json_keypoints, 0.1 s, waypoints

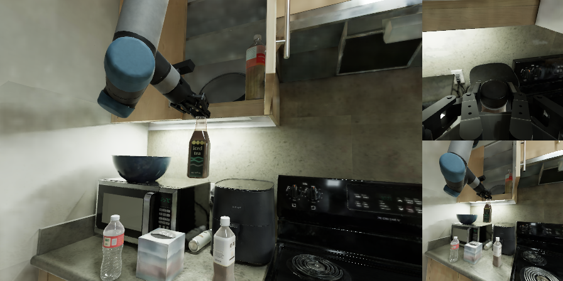R 587 -206 556, 90 -22 -38, -24 -97 0, 36. Camera -27 -488 412, 93 37 8, 36 -93 3
{"arm": {"points": [478.9, -179.2, 601.5, 593.3, -178.5, 555.6, 579.7, -233.0, 555.5]}}

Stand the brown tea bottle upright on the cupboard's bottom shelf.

{"arm": {"points": [511.9, -144.1, 720.5, 623.6, -149.2, 675.5, 620.7, -170.1, 675.6]}}
